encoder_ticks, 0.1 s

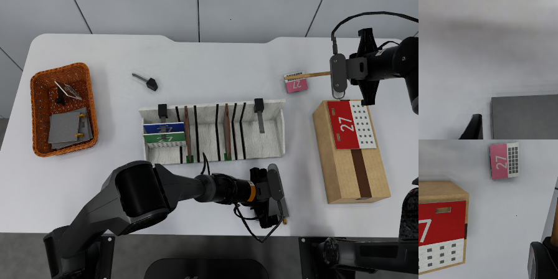R joints -8 89 -80 6 54 -109, 405 -331 286, 49 5 -87, 86 12 50, 16. L joints -68 129 -67 42 -20 -30, 147 -190 46, 5 -72 -69, -99 -13 7, 99. Camera -5 3 877, 37 -1 -93, 0 -100 1
1959,3061,1141,2118,2661,813,16,1272,3517,1290,2522,1821,1704,99

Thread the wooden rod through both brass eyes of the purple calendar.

1959,3061,1141,2118,2661,813,0,1266,3538,1299,2477,1815,1749,100
